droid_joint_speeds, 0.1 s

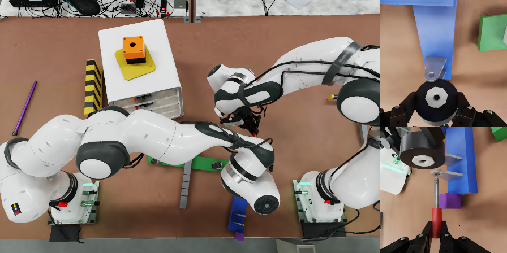R joints 28 28 21 -119 -9 98 -103, 243 -267 70, -48 -56 -68, 17 70 -69, 15. L joints -66 56 -38 -77 77 110 68, 130 -235 102, 60 -13 -79, 24 97 3, 64. Camera -98 20 1039, 36 0 -93, -1 -100 -1

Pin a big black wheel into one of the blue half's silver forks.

[-0.01, -0.01, 0.01, -0.01, 0.00, 0.01, -0.04, 1.00, -0.02, 0.05, 0.03, 0.02, 0.02, 0.03, -0.02, 0.73]
